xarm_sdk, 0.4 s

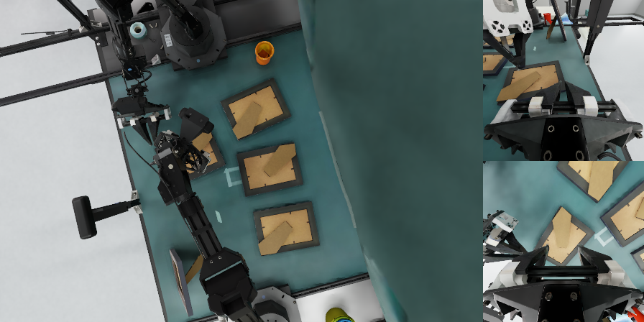R -93 105 99, 12 13 -98, 70 -71 -1, 65. L -205 167 61, -7 -93 -36, -100 7 -1, 7. Camera 36 2 940, 1 4 -100, 97 -26 0
right.set_servo_cartesian([-93.2, 105.4, 99.4, -179.2, -10.1, 44.3])
right.set_gripper_position(844)
left.set_servo_cartesian([-204.7, 166.6, 61.4, -178.9, -68.7, -95.2])
left.set_gripper_position(85)

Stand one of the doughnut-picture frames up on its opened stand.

right.set_servo_cartesian([-93.3, 112.0, 36.2, -180.3, -9.7, 44.6])
right.set_gripper_position(850)
left.set_servo_cartesian([-204.8, 143.6, 28.0, -178.5, -68.6, -95.1])
left.set_gripper_position(82)
